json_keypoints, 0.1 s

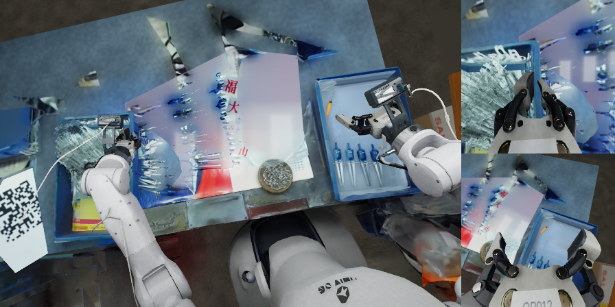R 454 -237 236, 81 14 -57, 15 -99 -2, 126. L 640 416 68, 68 -13 -72, -30 -95 -11, 4. Camera 347 83 896, 14 4 -99, -32 -94 -9
{"right": {"points": [357.3, -253.2, 304.3, 443.3, -164.5, 237.3, 465.3, -309.0, 233.8]}, "left": {"points": [558.5, 431.8, 155.0, 636.5, 404.7, 67.1, 643.6, 427.2, 69.6]}}

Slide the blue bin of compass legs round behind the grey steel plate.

{"left": {"points": [567.7, 413.9, 164.5, 648.7, 385.5, 80.0, 654.9, 404.4, 82.0]}}
